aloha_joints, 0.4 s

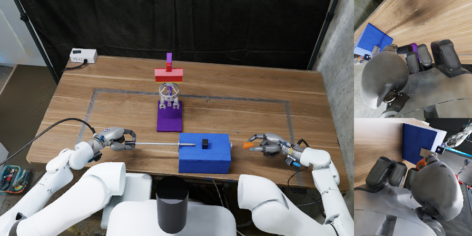R joints -85 -57 13 -92 35 15 49, 383 -272 138, -14 98 -14, -86 -5 50, 25, tips 11 -143 237, 15 -180 242, 17 -136 140, 37 -141 133, 51 -143 120. L joints 113 52 -28 -126 11 -11 -9, 348 225 139, 8 -62 -78, 99 12 0, 18, tips -34 149 236, -33 176 237, -8 145 143, 13 145 141, 30 153 122. Camera -339 -14 1292, 59 5 -81, 9 -100 1
[1.980, 0.915, -0.486, -2.201, 0.201, -0.185, -0.149, 0.19, -0.034, 0.149, 0.236, -0.033, 0.176, 0.237, -0.008, 0.145, 0.143, 0.013, 0.145, 0.141, 0.030, 0.153, 0.122, -1.478, -0.998, 0.221, -1.600, 0.612, 0.258, 0.850, 0.26, 0.011, -0.143, 0.237, 0.015, -0.180, 0.242, 0.017, -0.136, 0.140, 0.037, -0.141, 0.133, 0.051, -0.143, 0.120]

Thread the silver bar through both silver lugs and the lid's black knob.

[1.967, 0.923, -0.456, -2.233, 0.213, -0.145, -0.142, 0.00, -0.034, 0.149, 0.236, -0.033, 0.175, 0.237, -0.008, 0.145, 0.143, 0.013, 0.145, 0.141, 0.030, 0.153, 0.122, -1.478, -0.998, 0.221, -1.600, 0.612, 0.258, 0.850, 0.00, 0.011, -0.142, 0.238, 0.015, -0.180, 0.241, 0.017, -0.136, 0.140, 0.037, -0.141, 0.133, 0.051, -0.143, 0.120]
